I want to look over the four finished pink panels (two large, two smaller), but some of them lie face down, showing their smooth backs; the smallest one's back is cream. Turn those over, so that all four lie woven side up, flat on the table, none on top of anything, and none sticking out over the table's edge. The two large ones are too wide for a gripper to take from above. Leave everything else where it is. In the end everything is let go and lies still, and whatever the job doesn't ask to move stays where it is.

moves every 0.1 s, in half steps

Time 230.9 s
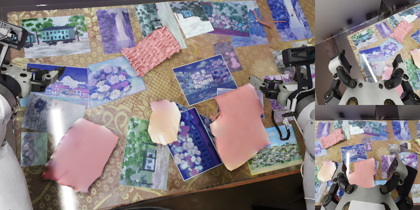C570 R604668333486559579598497519121e621663212 L461662328521555581597499475121e477659212

R471502494498492500460 L504506480503506508460
R443504489494484498460 L509510461507514515460
R429504486494480498460 L508518449508516519460
R431502488496480500460 L508520449508514519475e473486418
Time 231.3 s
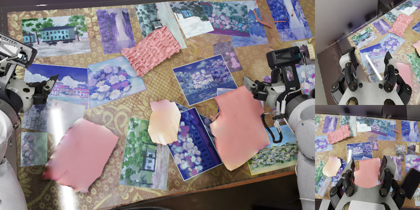C570 R594669331479562575596497529069e620663213 L463663321523552582593512466072e477659203

R431506486494482498460 L508520449508514519487e465478413
R431506486494482498460 L510524447506516522500
R429508486494480498460 L512524449506516520500
R431512486494480498469 L510522451508514519500e470464422
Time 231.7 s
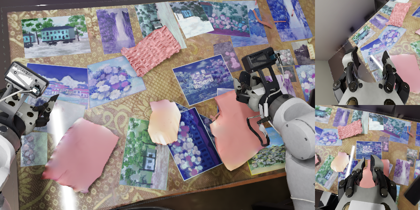C570 R580671328470566569591498542007e619664216 L464666312524550583586528458064e473654187

R431512488494482498486 L510524451508514519500e457454417
R433514487494482498500e504500526 L514530447504516522500
R431514488494480496500e506498528 L512528449506516520500
R435516485494480494500 L514526451508516519500e463442435
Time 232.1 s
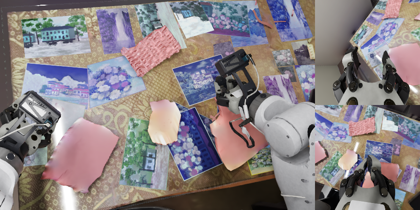C570 R566674325462570561584498554000e618664221 L466670303526548584576543452064e467645173

R433516485496480496500 L510528449506514520500e457436437
R433516485496482498500 L516532447506518520500
R435518487494482496500 L514530451508516519500
R435520487494480496500e493496533 L512532451506514520500
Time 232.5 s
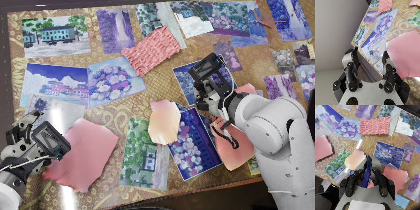C570 R552678322456573552576499565000e615664225 L469675293528546584563558448064e462634163

R433520487496480496500e495496535 L512532451505514518500
R437522487496482494500 L512532451507514517500
R435522487496482494500 L512534451508514519500
R435522487496480496500 L512534451506514520500
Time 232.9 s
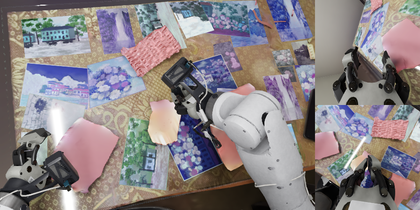C570 R539683319452576543566499575000e612663231 L471680284530544585548570447064e460626156

R435524485496480496500 L510532455508514519500
R437524487496482496500 L511532457508514519500
R435524487496482494500e483490537 L511532457507514517500
R435526487496482494500e483488541 L511530461507514517500
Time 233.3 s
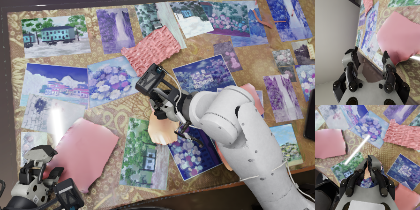C570 R526689315450580534556500583000e608662237 L472686277532542585532580449064e460620153

R439526489498480494500 L509530463508512519500
R439526489498480494500 L509524467510512519500
R441526489498482494500 L508522471508514519500
R445524488498482494500 L506522473508514519500
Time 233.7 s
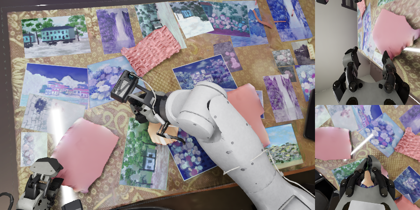C570 R515695313449582525544499590000e602659243 L474690271534540585514587453064e460618152

R451522490498480494500 L506518477510512519500
R455520492498480494500 L506518477509512517500
R463516493498482494500 L505516482509512517500
R467514495498482494500 L505516482510512519500
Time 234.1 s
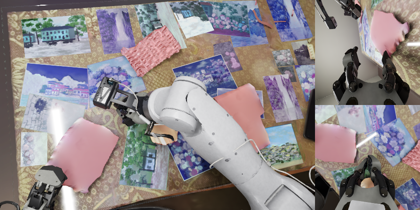C570 R507699311450585516531500595000e597656248 L475692267536538585498592460064e459617152

R472512496498482494500e485478535 L505514484510512519500
R476510496498482494500e487478535 L503514484510512519500e482492505
R480510500500490496500 L503514486507506511500e478490506
R480508500 L505516484
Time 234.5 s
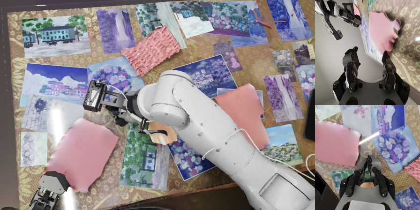C570 R502702310451587511522500598000e594653253 L475695264537536586486593467064e457616153

R486506497 L505510488
R488504497 L501508492
R488506497 L503508492e484492505
R488506497 L503508490e480490506
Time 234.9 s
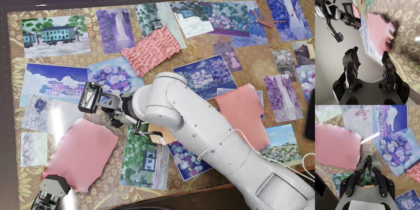C570 R500703309451587510522501598000e592653253 L476696263537536586485593467064e456616153

R488506499e499492512 L505508490
R488506499e499492514 L503508490
R492508501 L501508490
R494506500 L502506494e484492505
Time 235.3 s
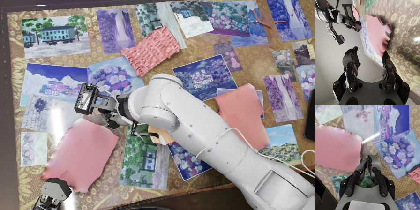C570 R498705309451587510522501598000e592652255 L476697261537536586485593467064e454615153

R496500500 L502504496e484492505
L502502498
hold
hold
R498502498 L502506500
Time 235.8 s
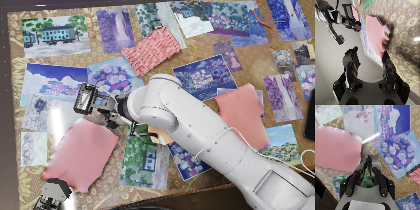C570 R497705309451587511522501598000e591651255 L476698261537537585485593466064e453615154

R498506496 L502510502
R498510494 L502512504
R500514494 L502512504e485504511
R499514492 L502512504e481504514
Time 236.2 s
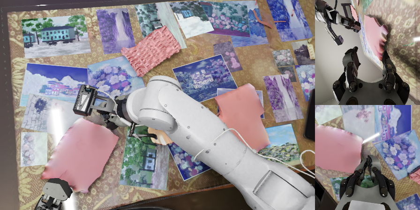C570 R497706309451587511522500598000e591652254 L477700261537537585485593466064e452616155

R499512492 L504512504
R499512492 L502510504
R499514492 L500510506
R499514492 L500512504
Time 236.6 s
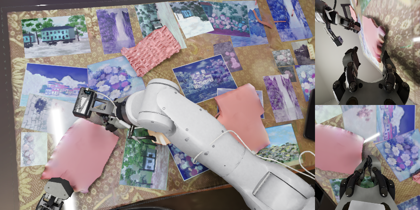C570 R497708308451587511522500598000e591652254 L477702262537537585485593466064e450617157

R499514492 L502510504e483504513
R500508494e507498507 L502510502e479500514
R500506496e507496507 L502508502
R504502504 L502508500
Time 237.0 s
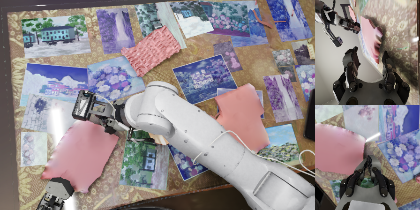C570 R496709307451587510522501598000e592652255 L477704262537537585485593466064e448618159

L500508502
L500508502
L500508502e485502511
L500508500e485498511
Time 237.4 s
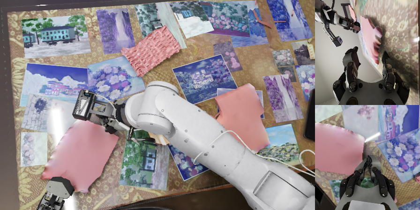C570 R496709307451587511522500598000e592652255 L477705263537536586486593467063e447619160

L500500500500500500500
L500500500
hold
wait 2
R500504500 L502500506
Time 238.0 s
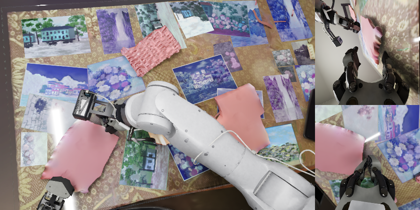C570 R497709307451587511522500598000e592652255 L477705263537536586486593467063e446619161

R500508500 L507500509498502500500
R500510500 L507500511
R498510500 L507500511
R498506498 L507500511e483500515
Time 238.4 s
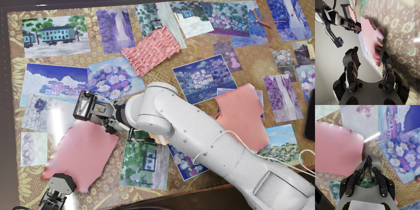C570 R497711307451587511522501598000e592652255 L478705265537537585486593466063e446620162

L507500513e479500518
L507500513
L505500510
L505500510
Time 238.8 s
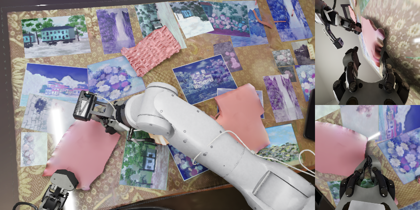C570 R497711307451587511522500598000e592652255 L479705267537537585486593466063e443620164

L505500514
L505500514e485502515
L505500510e483500515
L507500509
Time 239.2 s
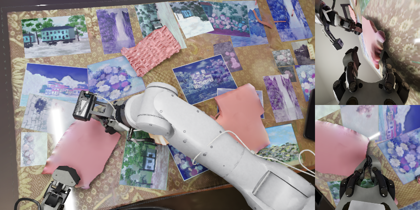C570 R497711307451587511522500598000e592652255 L480705270537537585486593466063e442621166

L507500511
Re507496507 L505500514
Re507496509 L505500510
R505500508 L502500504e489498509
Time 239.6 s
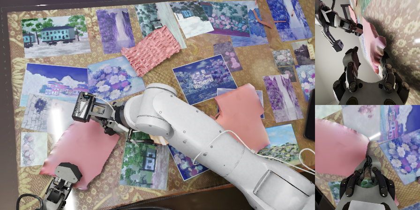C570 R496711306451587510522501598000e592651255 L481705271537537585486593466063e442622167

R502500506 Le489496509
hold
hold
hold
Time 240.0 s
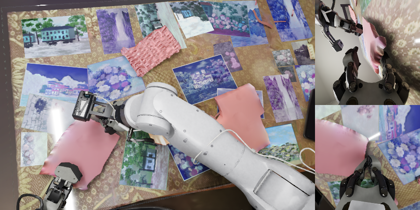C570 R496711307451587511522500598000e592651256 L481705271537537585485593466063e440621168

hold
hold
L500498502500500500460
L500496502502500500460
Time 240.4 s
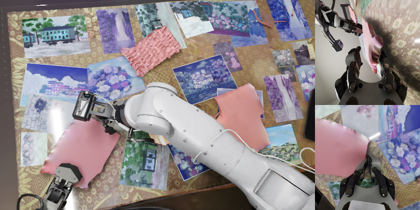C570 R496711307451587511522500598000e592651256 L481705271537537585486593466040e440621168

L500488502506500498460
L500484500510500495469
R505486510 L498468498508500497480
R510470521 L498450500508498497482e478466502
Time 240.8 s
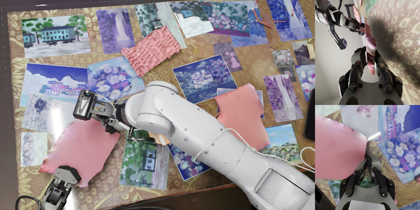C570 R497710308451587510522501598000e593651256 L481700272538531587488595472019e439619168

R526456528 L488430505508500497481e464448507
R542452525 L480426506504502498481
R556454522 L473420508
R560454519 L473418508
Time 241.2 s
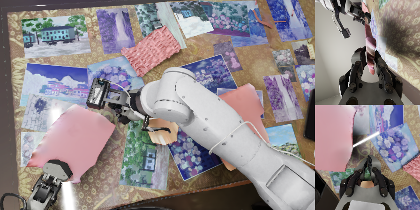C570 R506700312451587510522501598000e599651258 L476684273538528588489596474019e433608169

R537472513 L484454505
R512492505 L496488500
hold
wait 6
R522498496502504500500 L500498500485488459490
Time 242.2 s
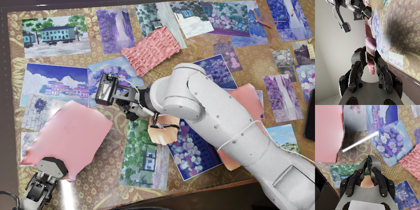C570 R509698313451587511522500597000e603652258 L475681274539527588496596472019e430603170

R544496494502510500500 L500500500468474420490
R558500493500514500500 L502502498461472411490
R557500491500514500500 L504502496461472409490
R556502492500512500500 L502500498461472409490
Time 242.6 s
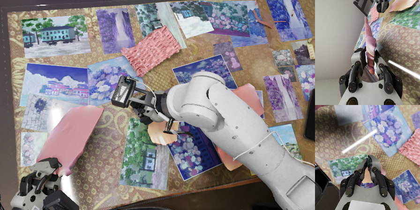C570 R519697311452586516531500595000e611654253 L475681274538528588561565454019e429602172

R556504492500512500500e555502488 L500500500463472409490
R557506491500514498500e557500489 L496498502463472411490
R558508493500512498500 L496498502463470413490
R555510490500512500500 L496496504463470413490e524516474
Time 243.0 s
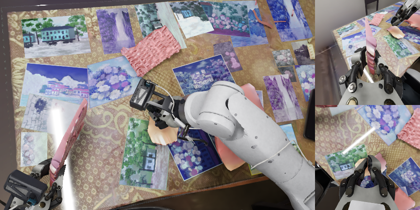C570 R530698310454586520539500592000e621655250 L476682273539528588592495461019e431603169

R556510492500514500500 L496496504463470411490e524516476
R552512492500514498500 L492496505463468411490
R548510494500514498500e545494482 L496498502463470411490
R544510492500514500500e545492484 L498500502463472413490
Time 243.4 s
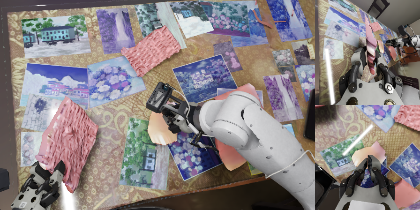C570 R539699308456587524548500588000e629655245 L475681273538528588575435488019e433605167

R544512494500512500500 L500502500463472413490
R538514493500512500500 L500502500461472411490e494498506
R534510495500514500500 L502502498461474411490e493496509
R528510494500512500500 L494516502480484449490
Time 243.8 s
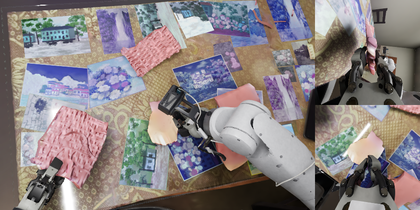C570 R547701307459587528556500583000e635655241 L475681274538528588513404525019e432605169

R526508496500512500500 L490536503497498490490
R524508496500514500500 L488540505
R520508498500514500500 L490534505502500500490
R518508497500512500500e516494495 L494528502
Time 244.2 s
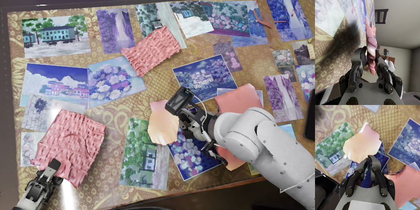C570 R551703306461587531563500577000e637655237 L474688274539527588511404525019e432610171

R518506497500512500500e516494495 L494526502502498500490
R518506497500506498500 L496524502
R516506499 L498524502502500498490
R510504501 L498514502
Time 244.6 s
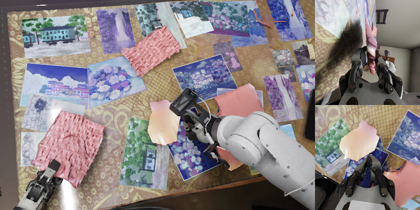C570 R555704306463587533567500574000e640654236 L473693274539526588510403524019e434615171

R510504499 L498512502
R510504499 L500512502
R512504499 L500514500e516520495
R510504499 L500514500e515520493
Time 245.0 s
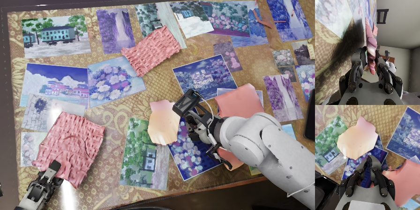C570 R557705306463587533567500574000e641654235 L473695274539526588510403524019e435617171

R510504499 L496514502502498500490
R510504499 L498514502
R506502500 L500510500
L502504502
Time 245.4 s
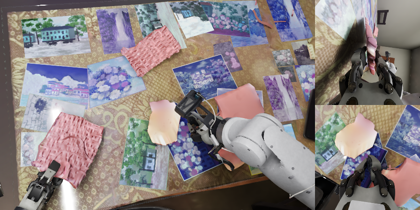C570 R558706305463587533567500574000e643653234 L472698274538525589510403523019e437620171

L502500502
hold
hold
L500504500490500505540
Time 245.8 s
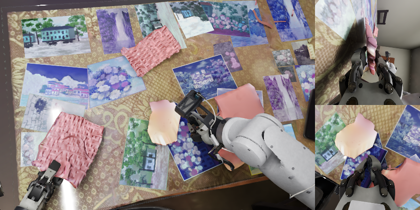C570 R558705305463587533567500574000e643653234 L472698274538527589510404525023e436619171

L500508500479500510540
L500504500479502510540
L502506498481502510540
L500510498479500510540
